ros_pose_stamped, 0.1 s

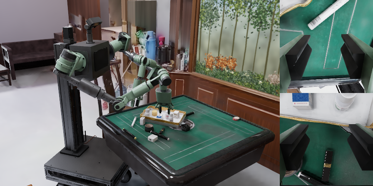R 529 -57 123, -2 37 -93, 100 7 0, 46. L 286 8 114, -14 -20 -97, -40 -88 24, 37. Camera 936 -1678 866, -32 88 -34, 94 34 0
right_pose: {position: {x: 0.5289, y: -0.0570, z: 0.1231}, orientation: {x: -0.669, y: -0.718, z: -0.130, w: 0.138}}
right_gripper: {position: 0.0462}
left_pose: {position: {x: 0.2860, y: 0.0079, z: 0.1137}, orientation: {x: 0.969, y: -0.215, z: -0.049, w: 0.115}}
left_gripper: {position: 0.0366}

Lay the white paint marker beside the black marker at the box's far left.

right_pose: {position: {x: 0.5415, y: -0.0744, z: 0.1271}, orientation: {x: -0.669, y: -0.719, z: -0.129, w: 0.139}}
right_gripper: {position: 0.0476}
left_pose: {position: {x: 0.2913, y: -0.0123, z: 0.1077}, orientation: {x: 0.929, y: -0.355, z: -0.006, w: 0.107}}
left_gripper: {position: 0.0311}
